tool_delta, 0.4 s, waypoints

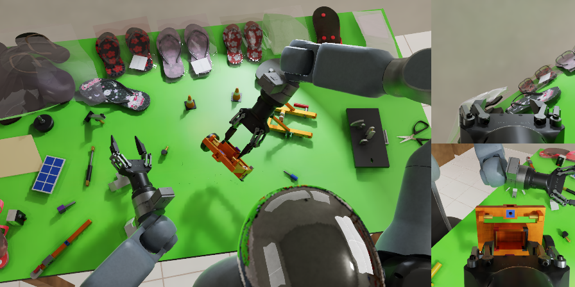R 44 1042 494, -53 71 -46, -65 0 76, 54. L -256 1085 552, -38 0 93, 72 63 29, 76. Camera 1206, 0 90 44, 100 0 0

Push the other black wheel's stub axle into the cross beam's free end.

R500500500500500500459 L409438580516464459500
